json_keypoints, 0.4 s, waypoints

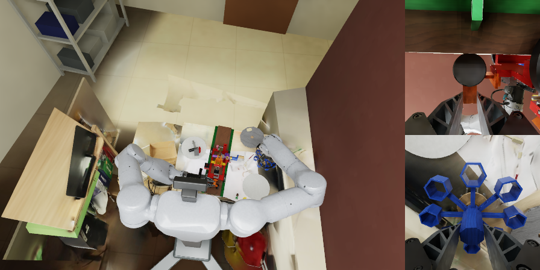R 432 -392 86, 19 -16 -97, 64 77 0, 27. L 238 -96 86, -10 -100 -1, 99 -10 -3, 16. Camera -155 -47 1355, 48 3 -88, 10 -99 2
{"right": {"points": [408.5, -372.0, 202.4, 417.0, -409.5, 86.4, 446.7, -373.6, 86.2]}, "left": {"points": [249.4, 23.7, 87.2, 255.4, -97.5, 85.2, 219.9, -94.0, 86.2]}}

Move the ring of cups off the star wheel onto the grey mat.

{"right": {"points": [408.7, -372.0, 208.3, 425.6, -399.3, 92.2, 438.4, -383.9, 92.2]}, "left": {"points": [250.0, 23.9, 87.5, 262.1, -97.8, 85.3, 214.7, -93.2, 86.6]}}
